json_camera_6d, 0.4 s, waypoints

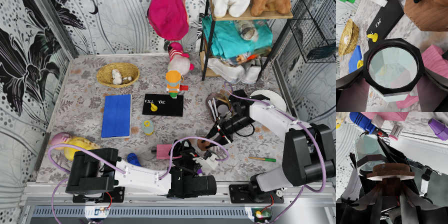R 148 118 763, -72 52 45, 60 80 4, 22. L 54 134 782, 17 -71 68, 57 64 51, 56. Camera 852, -3 -50 -86
{"right": {"position": [0.148, 0.118, 0.763], "rotation": [0.337, -0.305, 0.891, 0.603, 0.796, 0.044], "gripper": 0.022}, "left": {"position": [0.054, 0.134, 0.782], "rotation": [0.800, -0.305, -0.516, 0.574, 0.637, 0.514], "gripper": 0.056}}

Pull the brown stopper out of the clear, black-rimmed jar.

{"right": {"position": [0.194, 0.133, 0.824], "rotation": [0.804, 0.000, 0.594, 0.319, 0.843, -0.432], "gripper": 0.000}, "left": {"position": [0.054, 0.135, 0.782], "rotation": [0.800, -0.305, -0.516, 0.574, 0.637, 0.515], "gripper": 0.015}}
